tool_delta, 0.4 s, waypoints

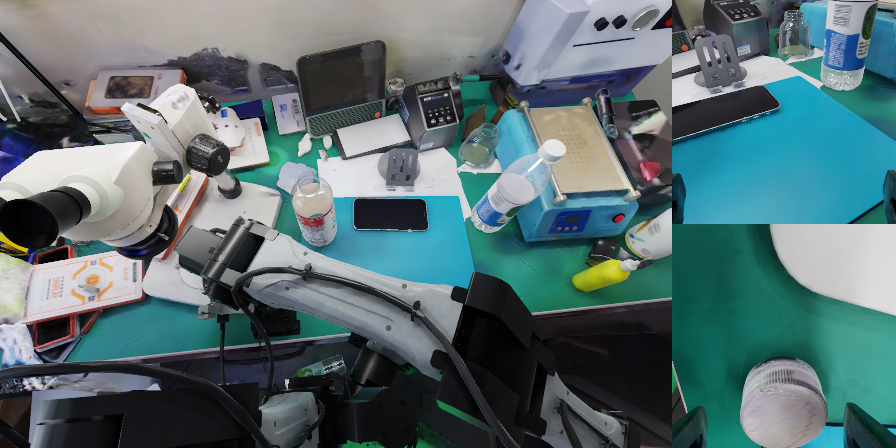R -93 565 106, 2 100 -1, -10 1 99, 67. L 101 520 103, 45 18 88, 89 1 -46, 98. Camera 596, -1 91 42, 100 1 0

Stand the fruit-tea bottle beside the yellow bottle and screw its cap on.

R500502512500500501501 L500500500500500500501
